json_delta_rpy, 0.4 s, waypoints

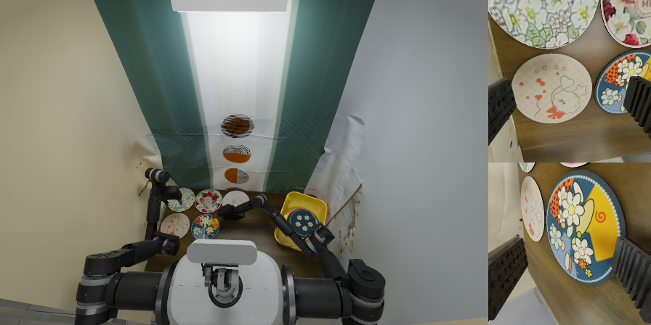R 444 121 77, -5 77 -64, 11 -63 -77, 62. L 498 378 151, -1 -15 -99, 0 -99 15, 80. Camera -109 -58 1276, 63 3 -77, 4 -100 -1

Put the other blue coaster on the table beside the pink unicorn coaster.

{"right": {"position": {"x": 70.2, "y": -79.0, "z": 47.6}, "rotation": {"roll": -16.4, "pitch": -21.7, "yaw": 9.0}, "grip": 0.75}, "left": {"position": {"x": 0.0, "y": -0.2, "z": 0.0}, "rotation": {"roll": -0.1, "pitch": -0.1, "yaw": 0.0}, "grip": 1.00}}
